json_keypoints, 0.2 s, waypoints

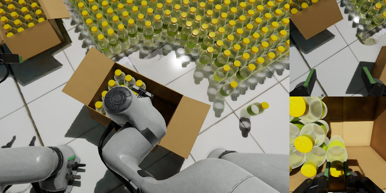R 163 32 172, -2 1 -100, -45 -89 0, 30. L 343 445 370, 44 -2 -90, 3 -100 4, 90. Camera 57 -47 925, 28 3 -96, 2 -100 -3
{"right": {"points": [165.3, 31.1, 292.2, 174.1, 54.3, 172.1, 151.7, 9.4, 172.3]}, "left": {"points": [290.4, 447.7, 477.7, 345.1, 390.4, 372.1, 341.3, 500.5, 367.9]}}

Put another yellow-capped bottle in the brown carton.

{"right": {"points": [165.0, 29.8, 288.8, 168.5, 39.0, 168.8, 159.4, 20.9, 168.9]}}
